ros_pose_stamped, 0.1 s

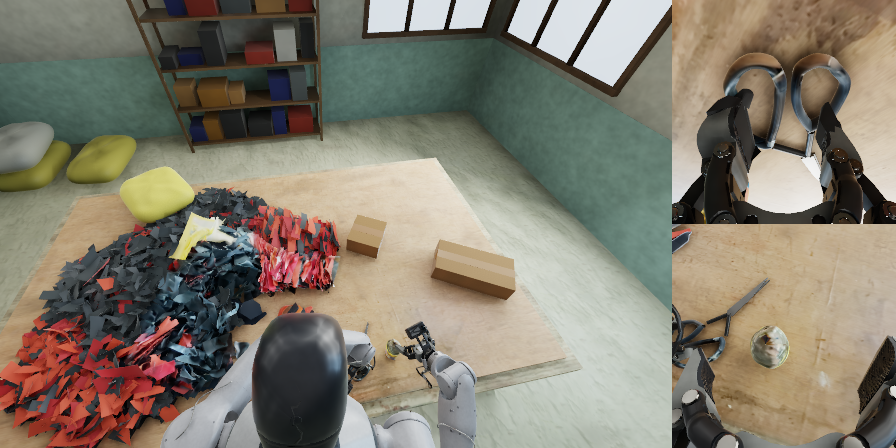R 361 -351 208, 72 39 -57, 48 -88 1, 121. L 298 -150 32, 1 1 -100, 62 78 1, 49. Camera -44 -65 1324, 66 0 -75, 2 -100 1
right_pose: {position: {x: 0.3609, y: -0.3505, z: 0.2078}, orientation: {x: -0.858, y: -0.220, z: -0.451, w: 0.113}}
right_gripper: {position: 0.1206}
left_pose: {position: {x: 0.2978, y: -0.1502, z: 0.0320}, orientation: {x: 0.329, y: 0.944, z: 0.004, w: 0.002}}
left_gripper: {position: 0.0485}

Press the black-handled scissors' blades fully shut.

right_pose: {position: {x: 0.3608, y: -0.3506, z: 0.2077}, orientation: {x: -0.858, y: -0.220, z: -0.451, w: 0.112}}
left_pose: {position: {x: 0.2968, y: -0.1511, z: 0.0239}, orientation: {x: 0.326, y: 0.945, z: -0.001, w: 0.000}}
left_gripper: {position: 0.0488}
